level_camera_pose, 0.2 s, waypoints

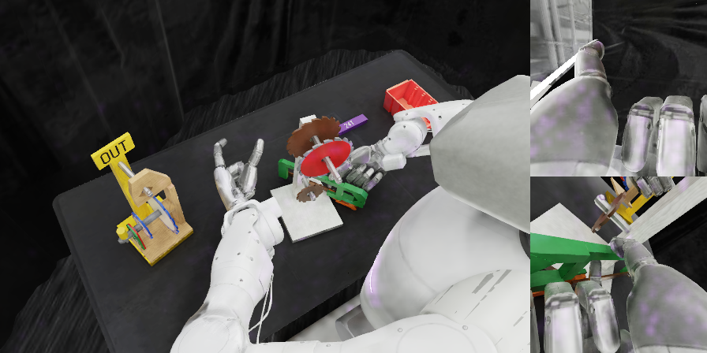R 177 877 581, -81 7 -58, -5 -100 -4, 25, tips -44 -78 197, -42 -110 197, -24 -78 98, -3 -82 92, 18 -87 80. L -37 751 592, 39 -17 90, -75 51 42, 95, tips -59 42 199, -60 154 197, -25 75 101, -5 78 96, 15 81 86. Camera 960, 1 83 56, 100 -1 0
R544719395419507442495400496025t500500500i500500500m500500500r500500500l500500500 L491688398539483590425551542095t500500500i500500500m500500500r500500500l500500500

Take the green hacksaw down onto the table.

R544719395419507442495400495000t504494497i502507497
